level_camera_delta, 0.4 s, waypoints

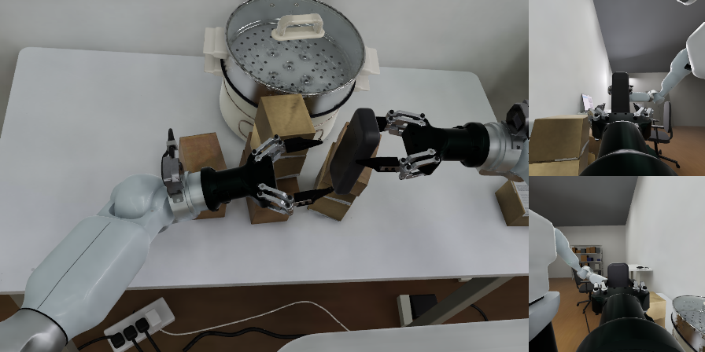R 227 559 433, -99 0 -10, -10 0 99, 62. L 195 623 434, 94 -33 12, 12 -1 -99, 83. Camera 915, 13 83 54, 99 -16 0

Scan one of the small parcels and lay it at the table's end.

R500500500500500500460 L475512500482485515501
